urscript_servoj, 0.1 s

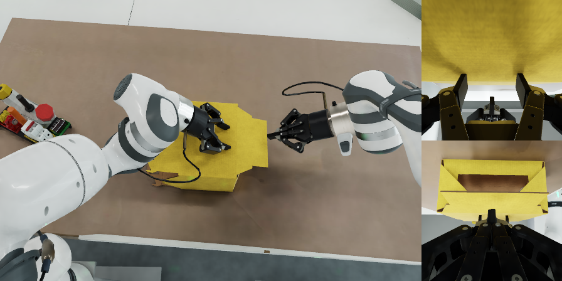R joints 0 -9 8 -143 70 115 51, 425 -156 145, -3 83 -56, -100 -4 -1, 0. L joints 38 -11 -79 -133 -77 138 -76, 415 -28 136, 5 -69 -72, 100 7 0, 61. Camera 8 1 965, 43 2 -90, 7 -100 2
servoj([-0.0079, -0.1504, 0.1331, -2.4925, 1.2135, 2.0068, 0.8929]) # right
rq_move(255) # right
servoj([0.6602, -0.1851, -1.3754, -2.3187, -1.3412, 2.4151, -1.3194]) # left
rq_move(77) # left

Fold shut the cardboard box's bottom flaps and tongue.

servoj([0.0049, -0.1801, 0.1550, -2.5119, 1.2104, 2.0522, 0.9505]) # right
servoj([0.6506, -0.2154, -1.3788, -2.3636, -1.3261, 2.4205, -1.3249]) # left
rq_move(78) # left
